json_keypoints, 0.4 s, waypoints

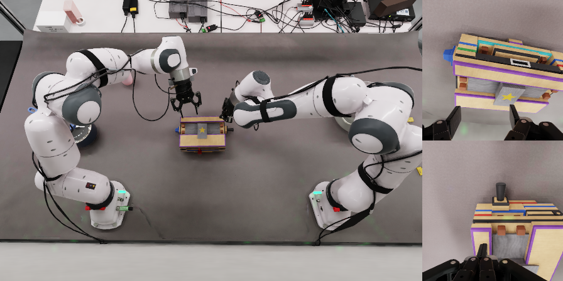R 362 -12 134, -1 38 -92, -100 -2 0, 0. L 360 142 160, -63 -17 -76, 26 -97 0, 68. Camera -154 26 1214, 34 1 -94, 1 -100 -1
{"right": {"points": [363.5, -57.6, 244.7, 372.6, -11.4, 133.9, 352.1, -11.8, 133.9]}, "left": {"points": [435.7, 162.7, 250.5, 371.3, 99.7, 159.9, 348.7, 185.0, 159.6]}}

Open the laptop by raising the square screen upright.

{"right": {"points": [365.5, -49.5, 242.7, 374.4, -2.9, 132.1, 354.3, -3.3, 132.1]}, "left": {"points": [440.5, 142.2, 235.3, 359.6, 92.3, 149.9, 353.4, 179.6, 149.6]}}
